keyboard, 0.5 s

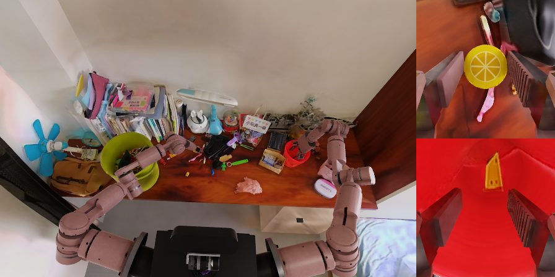R 481 1218 656, -15 98 9, 15 11 -98, 45. L -70 1239 706, 34 89 31, 80 -9 -59, 44. Camera 1301, 0 85 53, 100 0 0

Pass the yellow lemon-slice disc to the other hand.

R> x1 L> d116 r154 s112 i5 e34 l15 x6
